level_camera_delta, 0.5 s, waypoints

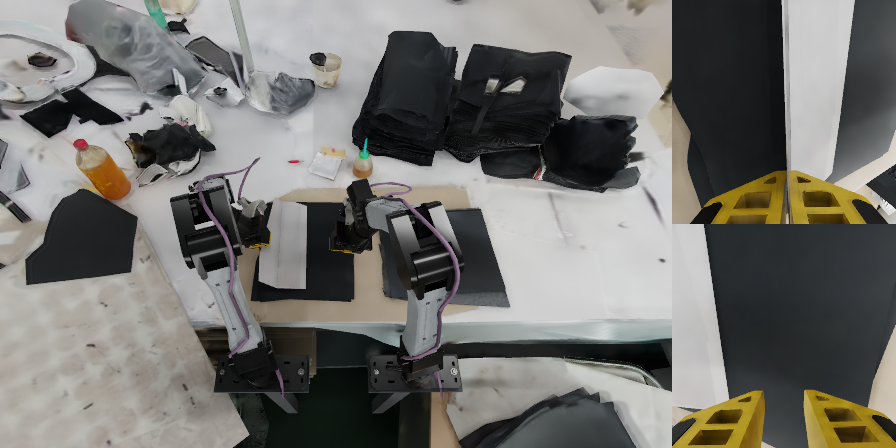R 23 937 476, -41 91 6, 91 41 4, 21. L -179 932 486, 52 85 -4, 85 -52 2, 0. Camera 1009, 1 86 51, 100 -1 0

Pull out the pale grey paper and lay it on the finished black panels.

R584482514527504466514 L542445500502500485499
